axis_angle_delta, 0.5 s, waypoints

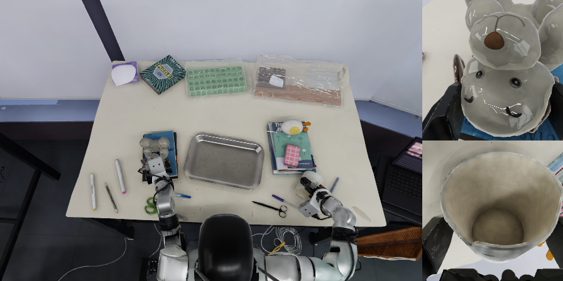R 295 -323 42, 63 11 -77, 47 74 49, 81. L 370 264 60, 81 35 -48, 36 -93 -6, 64. Camera -29 23 1052, 45 3 -89, 2 -100 -2

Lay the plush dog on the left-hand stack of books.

right position: 0.2 0.0 0.1; rotation: -0.81 -0.58 -0.11 0.5
left position: 0.1 -0.4 0.0; rotation: 0.42 0.30 -0.86 1.1; gripper: 2.5
